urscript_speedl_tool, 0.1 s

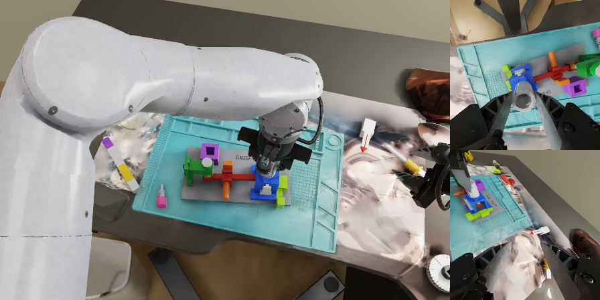R 354 622 310, -33 70 63, 72 -25 65, 50. L 95 677 335, 1 100 -1, -93 1 37, 35. Camera 790, 0 88 48, 100 0 0

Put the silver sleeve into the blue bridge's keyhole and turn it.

speedl(in_tool([0.000, 0.000, 0.000, 0.00, 0.00, 0.00]), a=5) # right
rq_move(102) # right
speedl(in_tool([-0.001, -0.004, 0.000, -0.01, 0.01, 0.72]), a=5) # left
rq_move(255) # left
